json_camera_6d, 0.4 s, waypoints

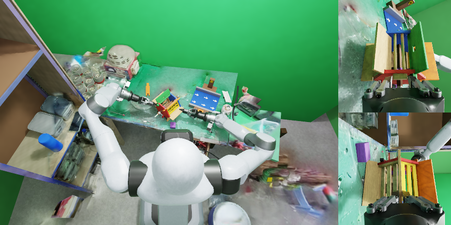R 80 -18 1321, -95 -27 14, 1 -48 -88, 8. L -97 -52 1304, 90 31 32, 37 -12 -92, 35. Camera 1247, 1 -48 -88
{"right": {"position": [0.080, -0.018, 1.321], "rotation": [-0.302, 0.835, -0.460, 0.009, -0.480, -0.877], "gripper": 0.008}, "left": {"position": [-0.097, -0.052, 1.304], "rotation": [0.250, -0.943, 0.220, 0.368, -0.117, -0.922], "gripper": 0.035}}

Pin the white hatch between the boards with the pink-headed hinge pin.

{"right": {"position": [0.080, -0.018, 1.322], "rotation": [-0.303, 0.835, -0.460, 0.009, -0.480, -0.877], "gripper": 0.024}, "left": {"position": [-0.096, -0.052, 1.304], "rotation": [0.247, -0.943, 0.221, 0.366, -0.121, -0.923], "gripper": 0.047}}
